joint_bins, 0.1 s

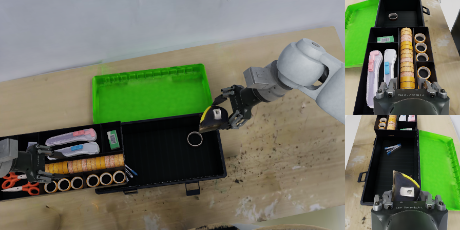R joints -37 35 -18 105 8 -30 -64, 377 -132 185, 2 54 -84, 100 -4 0, 64. L joints 2 -12 73 -93 -27 -6 52, 343 289 136, -4 -55 -83, -100 8 0, 47. Camera 86 51 1118, 33 -7 -94, -22 -98 0

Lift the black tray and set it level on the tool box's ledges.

128 131 126 129 126 125 130 59 128 128 128 128 128 128 128 7
